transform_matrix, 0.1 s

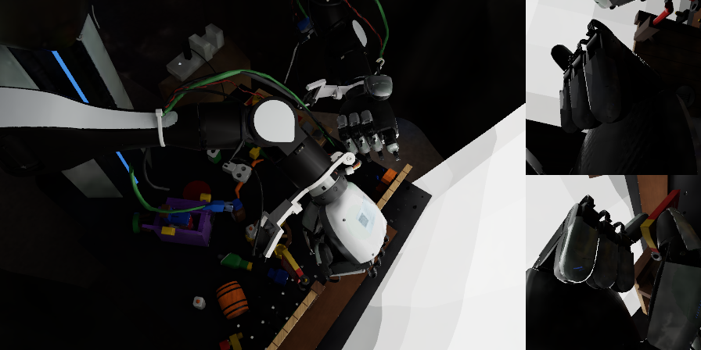R 611 -24 110, 1 18 -98, -100 6 0, 8, tips 39 88 67, 39 55 71, 24 75 5, 40 72 -8, 55 71 -20. L 581 145 247, 47 -37 80, 64 -48 -60, 53, tips 16 -111 82, 17 -33 85, 14 -73 18, 31 -74 7, 48 -74 -3. Camera 628 -214 665, -28 38 -88, 80 59 0
right matrix: -0.060 -0.998 0.009 0.611 -0.982 0.061 0.176 -0.024 -0.176 0.002 -0.984 0.110; gripper: 0.008; thumb: 0.039 0.088 0.067; index: 0.039 0.055 0.071; middle: 0.024 0.075 0.005; ring: 0.040 0.072 -0.008; little: 0.055 0.071 -0.020
left matrix: -0.609 0.638 0.471 0.581 -0.793 -0.482 -0.372 0.145 -0.011 -0.600 0.800 0.247; gripper: 0.053; thumb: 0.016 -0.111 0.082; index: 0.017 -0.033 0.085; middle: 0.014 -0.073 0.018; ring: 0.031 -0.074 0.007; little: 0.048 -0.074 -0.003

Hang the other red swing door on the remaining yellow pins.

right matrix: -0.063 -0.998 0.011 0.610 -0.983 0.064 0.172 -0.023 -0.172 0.000 -0.985 0.110; gripper: 0.000
left matrix: -0.611 0.637 0.471 0.580 -0.792 -0.481 -0.376 0.144 -0.013 -0.602 0.798 0.246; gripper: 0.059
